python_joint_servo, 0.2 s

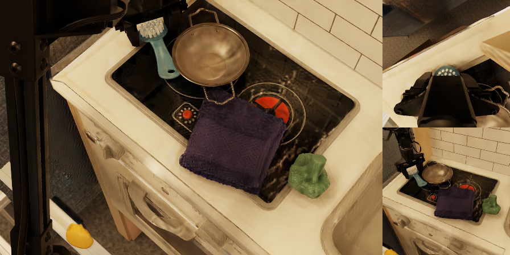R joints 29 33 3 2 52 -33, 329 181 18, 1 0 -100, 88 -48 0, 44. Camera 16 -158 612, 35 30 -89, 65 -76 0
arm.servo_j([0.503, 0.577, 0.058, 0.026, 0.912, -0.585])
arm.gripper.move(0.044)

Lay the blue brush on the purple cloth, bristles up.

arm.gripper.move(0.024)
